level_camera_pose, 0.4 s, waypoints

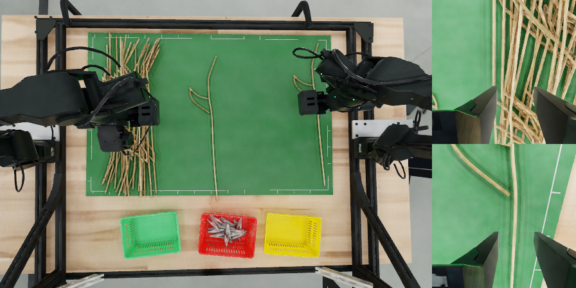R 324 655 123, 2 100 -1, 100 -2 8, 29. L -200 596 84, 9 100 1, -100 9 -4, 29. Camera 703, 3 100 3, 100 -3 0
R581664281502600499600498508029 L450649271509600501400509496029

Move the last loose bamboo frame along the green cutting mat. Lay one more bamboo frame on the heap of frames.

R581664281502600499600498508030 L488655273508600501400508495030
